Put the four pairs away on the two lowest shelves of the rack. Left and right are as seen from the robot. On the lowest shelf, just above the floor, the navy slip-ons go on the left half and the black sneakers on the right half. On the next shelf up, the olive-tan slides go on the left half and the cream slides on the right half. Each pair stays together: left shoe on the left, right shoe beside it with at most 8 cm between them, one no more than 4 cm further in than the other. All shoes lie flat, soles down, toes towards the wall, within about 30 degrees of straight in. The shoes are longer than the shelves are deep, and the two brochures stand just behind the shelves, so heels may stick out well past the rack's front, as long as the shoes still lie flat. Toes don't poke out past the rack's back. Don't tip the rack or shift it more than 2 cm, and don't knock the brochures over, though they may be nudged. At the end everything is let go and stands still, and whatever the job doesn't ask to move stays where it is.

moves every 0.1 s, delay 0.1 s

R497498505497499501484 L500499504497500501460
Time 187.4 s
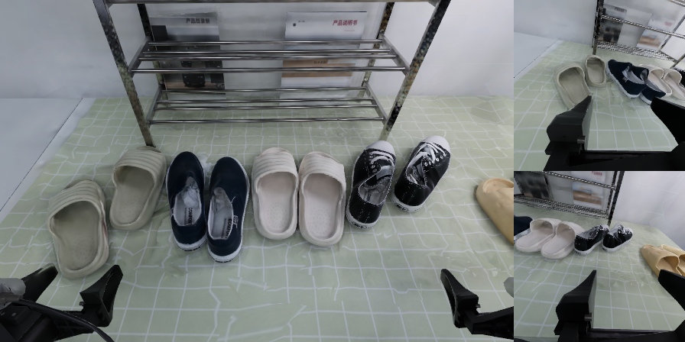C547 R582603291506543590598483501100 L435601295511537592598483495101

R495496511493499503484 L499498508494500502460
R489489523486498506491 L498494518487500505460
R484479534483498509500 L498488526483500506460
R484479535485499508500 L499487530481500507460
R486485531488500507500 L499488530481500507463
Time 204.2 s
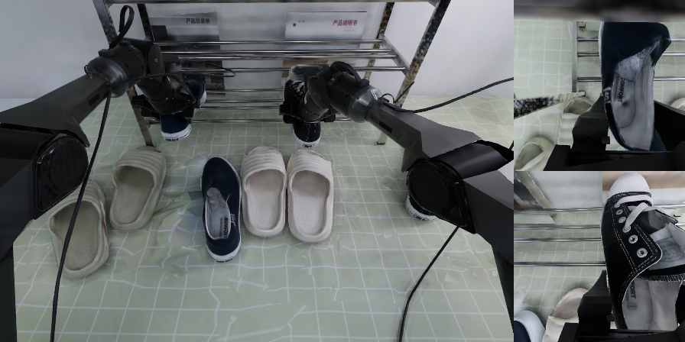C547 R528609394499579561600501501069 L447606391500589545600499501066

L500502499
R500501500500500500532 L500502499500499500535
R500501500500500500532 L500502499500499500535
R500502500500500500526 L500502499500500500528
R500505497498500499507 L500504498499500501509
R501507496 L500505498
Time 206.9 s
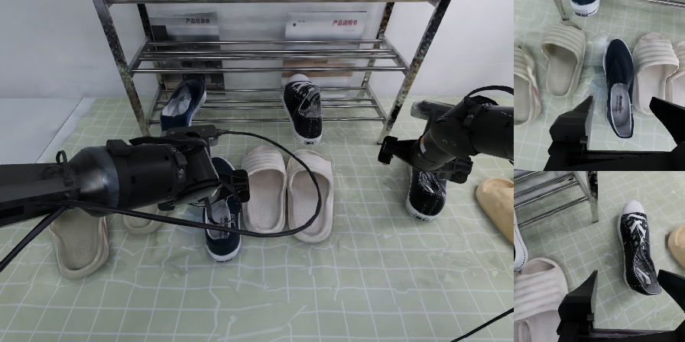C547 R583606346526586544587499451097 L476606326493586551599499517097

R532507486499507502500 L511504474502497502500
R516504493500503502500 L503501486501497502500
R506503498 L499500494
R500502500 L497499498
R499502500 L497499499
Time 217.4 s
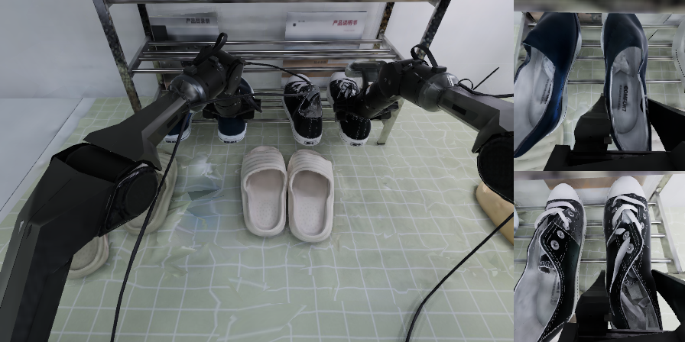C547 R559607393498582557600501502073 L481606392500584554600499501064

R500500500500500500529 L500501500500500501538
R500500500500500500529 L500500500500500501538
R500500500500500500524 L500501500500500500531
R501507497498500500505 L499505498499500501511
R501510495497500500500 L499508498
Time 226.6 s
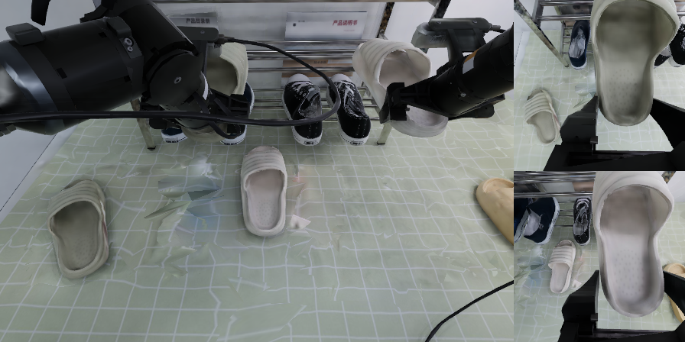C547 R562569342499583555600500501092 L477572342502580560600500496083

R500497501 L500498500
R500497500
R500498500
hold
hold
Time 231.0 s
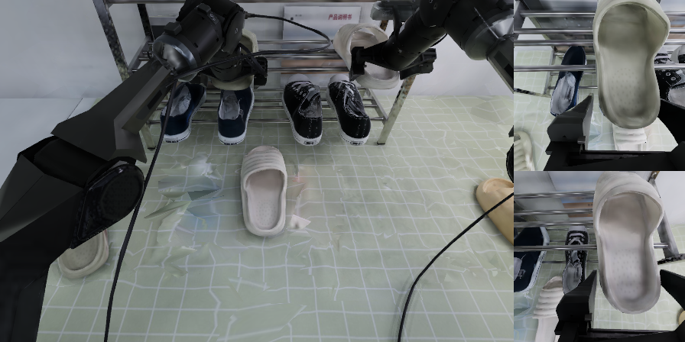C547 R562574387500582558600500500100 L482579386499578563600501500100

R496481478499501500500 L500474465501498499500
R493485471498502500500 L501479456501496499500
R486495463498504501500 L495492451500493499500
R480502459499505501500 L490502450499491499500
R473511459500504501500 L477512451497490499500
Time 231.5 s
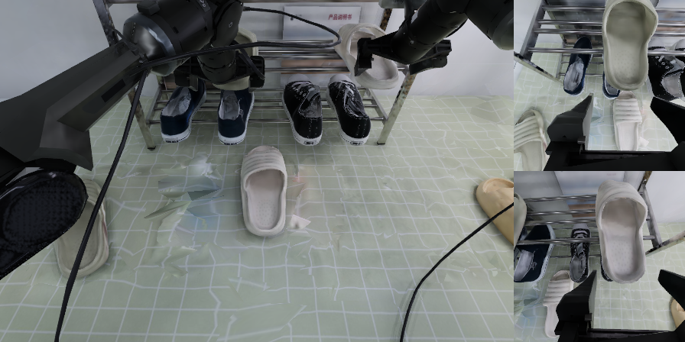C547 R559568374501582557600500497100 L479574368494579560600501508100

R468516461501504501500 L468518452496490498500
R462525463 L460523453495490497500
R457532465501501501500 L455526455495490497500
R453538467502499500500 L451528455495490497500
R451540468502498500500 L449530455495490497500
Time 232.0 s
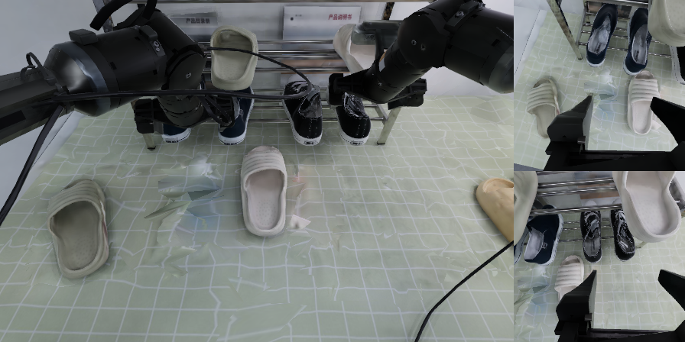C547 R543579358502582557600500495100 L462584347487585551598502522100

R450540468502498500500 L448531453495490497500
R450539467501498501500 L448533453495490496500
R450538466 L448534451495490496500
R451539465501499500500 L448535451495490495500
R451541463 L448536450496491496500
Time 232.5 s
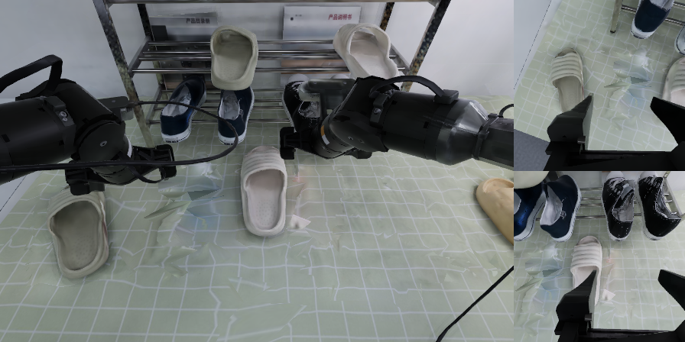C547 R522594343500581559600501499100 L438597326482589542593502537100

R452544462 L448536450496492496500
R458540465500500499500 L453534454496493496500
R464535469 L458530460497494496500
R475527477 L471522472498496497500
R483521483 L480515481499498498500
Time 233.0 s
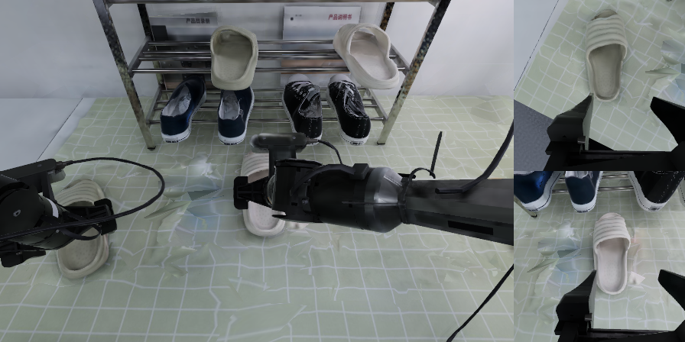C547 R504607329497580560600502501100 L418610307481593533588501548100

R493515491 L491507491
R500510496500502497500 L498503497
R503507500500502497500
R504507500500501497500
R504507500500501497500
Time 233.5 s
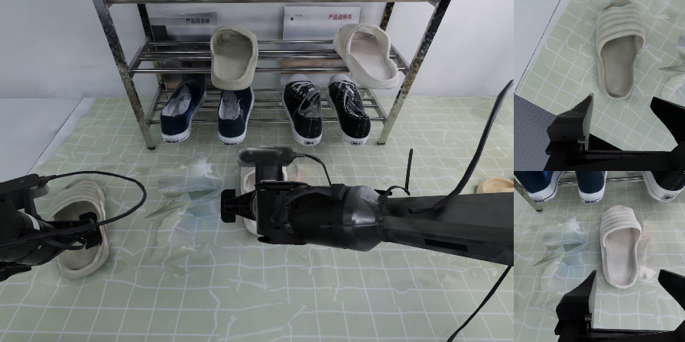C547 R501609327497580560600503501100 L416612305481593532588501548100

R504507500500501497500 L502501500
R504506499500501497500
R503504499
R502502499
hold
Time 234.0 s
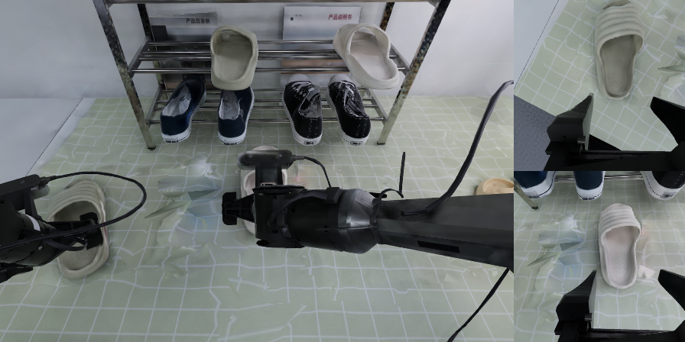C547 R502611327499580560600500501100 L416612305482593533588500548100

hold
hold
R500505503 L499506502
R500511506 L498512505
R501523511 L496525510
R499533514501499500500 L494536513
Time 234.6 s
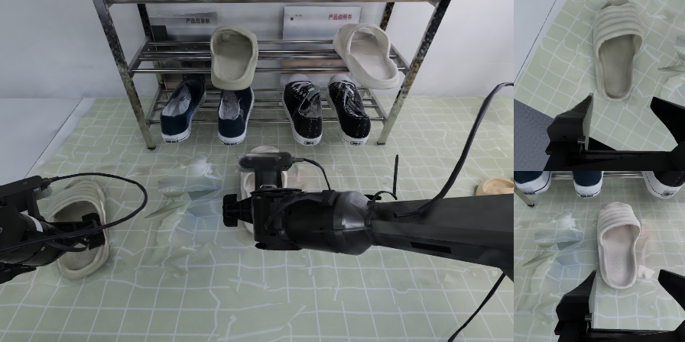C547 R503614328501580560600498500100 L416615306483593534588499547100

R499534515 L493538514
R498531514 L493535513
R498523512 L494527510
R498518510 L495521507
R499513507 L496514504
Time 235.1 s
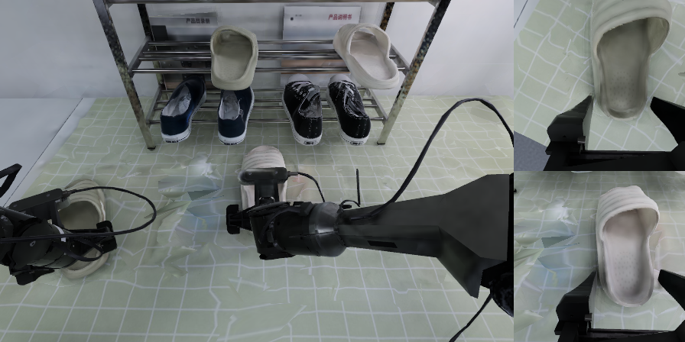C547 R503626332501579561600498501100 L414628311483593534588499547100

R499510505 L497511502
R499506504 L498507500
R499503503 L499505499
R499502502 L499504499
R499501502 L499503498
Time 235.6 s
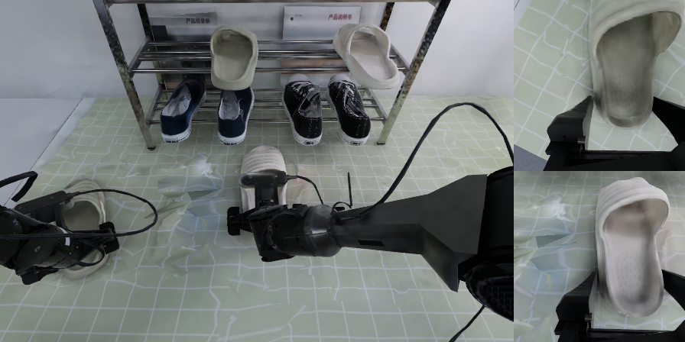C547 R503629333501579561600498501100 L413630312482592534588499548100

R499501502 L499503498
L499503499
L499503499
L499502499
hold
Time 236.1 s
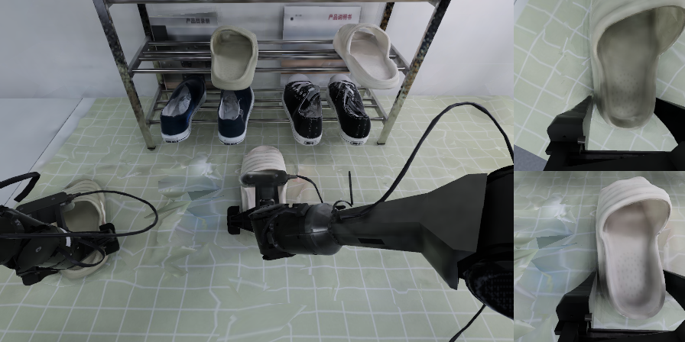C547 R502629334500580561600499501100 L413631311482593533588500547100

hold
hold
R500500500500500500460 L500500500501500500460
R500500500500500500460 L500500500501500500460
R500500500500500500460 L500500500500500500460
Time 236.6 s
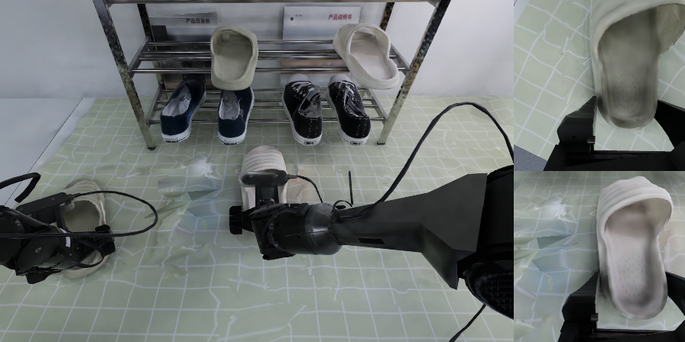C547 R502629334499580560600499502091 L413631311482592534588500548086

R500500500500500500460 L500500500500500500460
R500495500500500500460 L500496500500500500460
R500491501 L500492500500500500460
R501481499 L500476500
R501470498499502500490 L500460501501501500490
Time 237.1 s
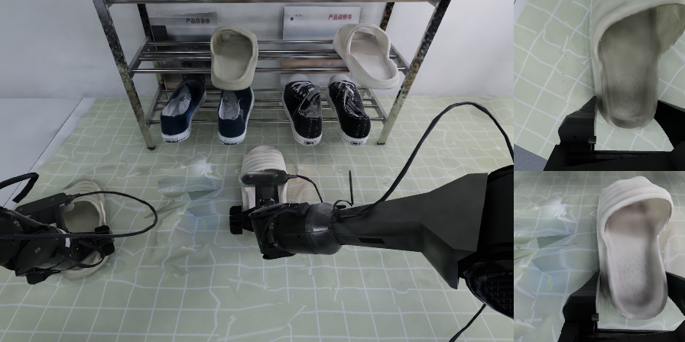C547 R503629333500580560600499502090 L413629310482593533588500547085

R504451490498503501490 L503439505503503500490
R507433483497504502490 L507427508504505500490
R510422482500498501490 L519423516504509501490
R511419481502492500490 L530424523505512502490
R513420491506487498490 L541430530506514502490
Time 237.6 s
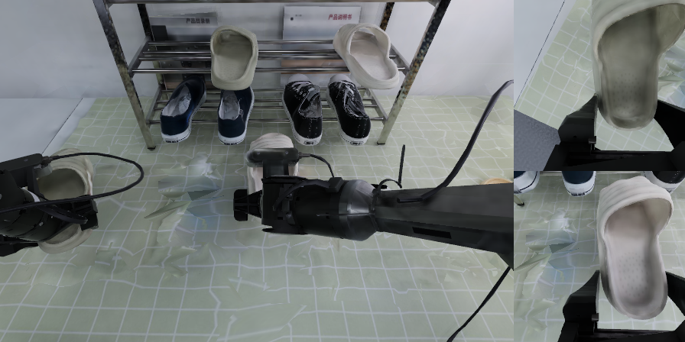C547 R507607329500582558600498501090 L417603315484591537591500541085

R515420499509485498490 L546436533507514502490
R521422510510489499490 L547440535508514502490
R526422517510494500490 L546443535507514502490
R534432524507501502490 L546450535507514502490
R538442527504505503490 L546456535507514501490
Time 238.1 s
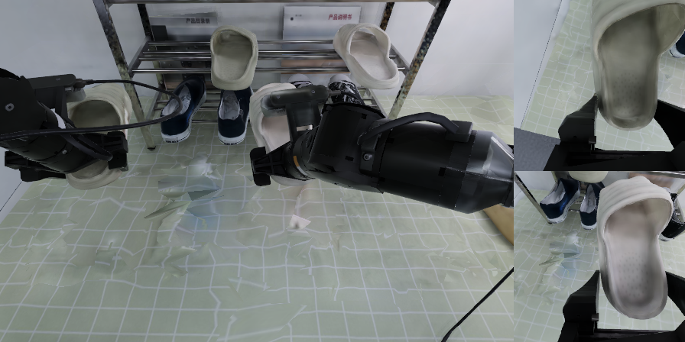C547 R516580332495576565599494514090 L436580330491587548598499521085

R535457525501507504490 L542468531507513501490
R531466521500507505490 L537477528506512501490
R522476514500505504490 L528485521505509501490
R515482510500504504490 L521490516504507501490
R507485505501502503490 L512491510504505501490
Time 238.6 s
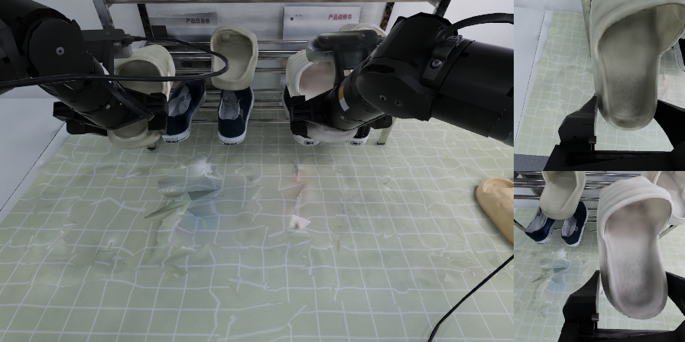C547 R528571341500577564600497503090 L449574341497585553600498509085

R502487502502500503490 L507491506504503501490
R499489500502499502490 L505490505504503501490
R498490500502499502490 L505489505504502500490
R498489500502499502490 L504490504504502500490
R498489500502499502490 L504490504504502500490
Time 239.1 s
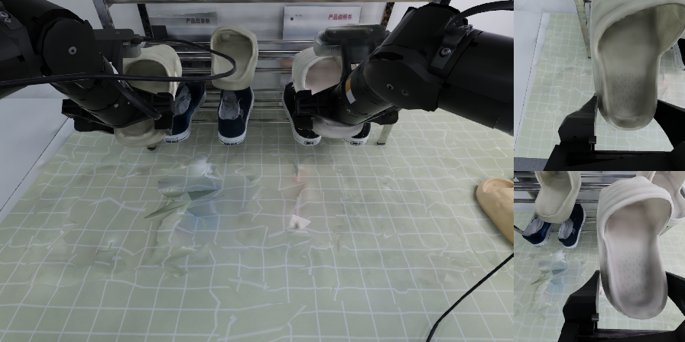C547 R529570342500577564600498503090 L450574342497585553600499507085

R498490500 L504492503503502500490
R499492500 L502493502
R499494499 L501495501
R500497499 L500498500
hold
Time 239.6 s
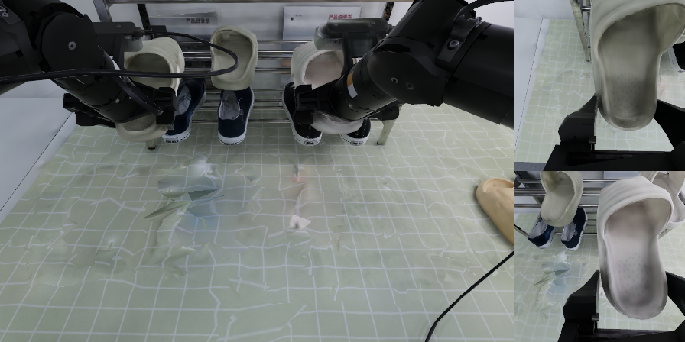C547 R529568342499576565600499503090 L451572343498583555600499505085

hold
hold
hold
R499502509 L500500509
R499502519 L500501518
R498503540 L499502538501500500490
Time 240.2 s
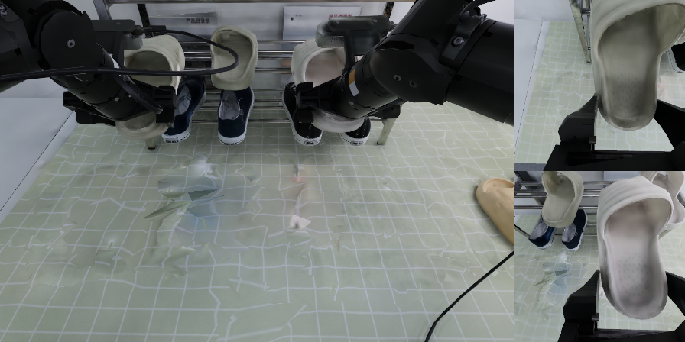C547 R529567344498576565600500503090 L452571345498583556600499504085

R497507557 L498506554
R496509568 L497508566
R496510571500498501490 L497509569500499499490
R497509565 L497509564
R498509558 L497509557
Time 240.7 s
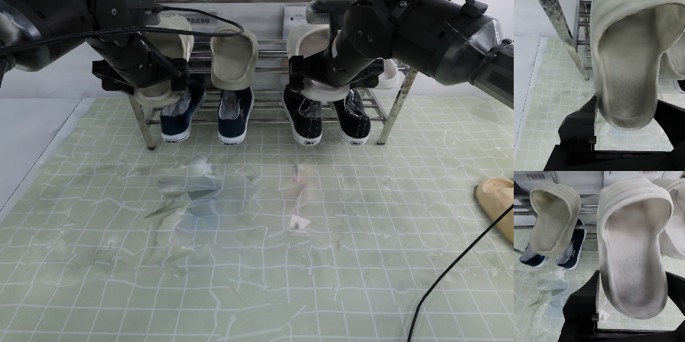C547 R528568370497575566600501503090 L451572371498581559600500504085

R499511545 L497511544497499499490
R499513536 L497513534497499499490
R499516526 L497516523496499499490
R499517520 L497517518496499499490
R500517514 L497517511496499499490
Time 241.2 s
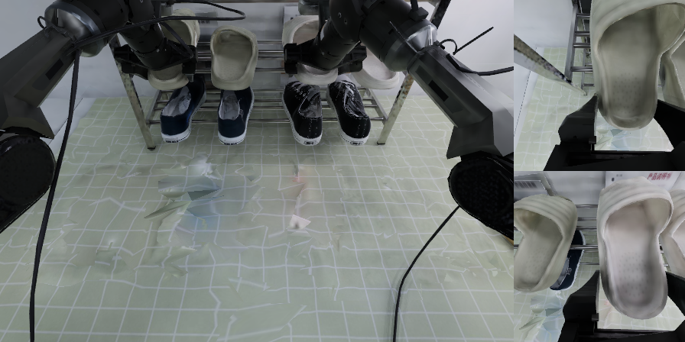C547 R527572384497576565600501504090 L452575387498581559600500504085

R500516511 L497516507497499499490
R501511507 L497512503497499499490
R500507505 L497508501
R500503504 L497505501
R499503504 L497504500
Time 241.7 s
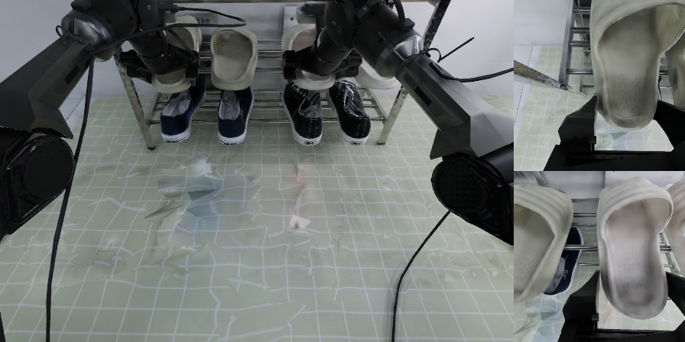C547 R527576386497577564600500504090 L451578389497582557600500504085

R499503504 L497504499
R499503504 L497505499
R500502504 L498505499
R500502503 L499504499
L500502499
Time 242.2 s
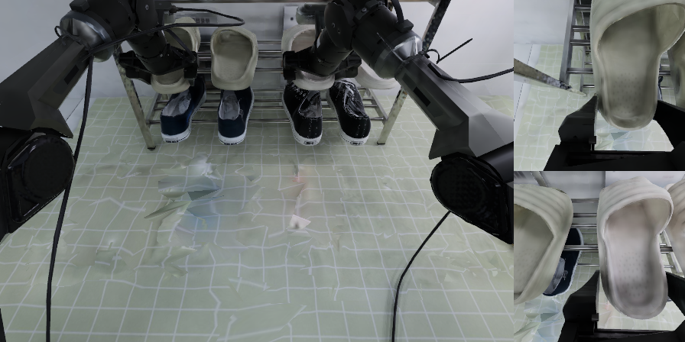C547 R527576387497577564600501504090 L451579389498583556600500505085

hold
R499499500500500500514 L500499500500500500516
R500499500500500500511 L500499500500500500516
R500500499500500500509 L500500500500500500514
R500503499 L500502499
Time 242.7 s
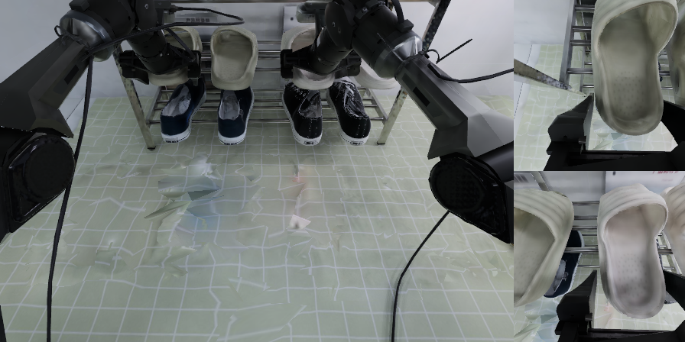C547 R527575388496575566600501504100 L451579389498582557600499505100

R501504498 L500503499
R501503498 L500503499
R501503498 L500503499
R501499496 L500500497
R501497494 L500497495
